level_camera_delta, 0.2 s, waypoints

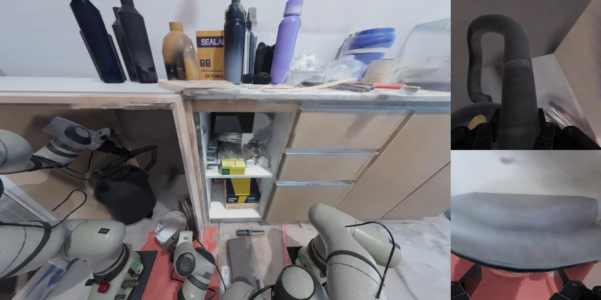R -248 890 335, -32 81 50, 69 -16 70, 88. L -608 480 669, 37 80 47, 92 -24 -32, 47. Camera 949, 1 54 84, 100 -2 0

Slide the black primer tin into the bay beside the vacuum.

R489497510500497501500 L500500500500500500460
